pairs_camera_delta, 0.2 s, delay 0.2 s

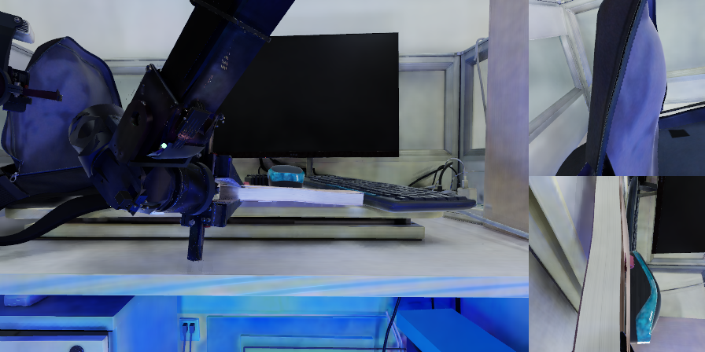R -39 25 474, 49 11 87, 8 -99 8, 18. L -398 -135 542, -22 -12 97, 96 14 24, 5. Camera 131, 0 -100 -4

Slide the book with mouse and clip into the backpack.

R: position x=+0 y=-70 z=-3 rotation rx=+4.5 ry=-9.3 rz=-3.5 grip=-18 | L: position x=+0 y=+0 z=+0 grip=-5
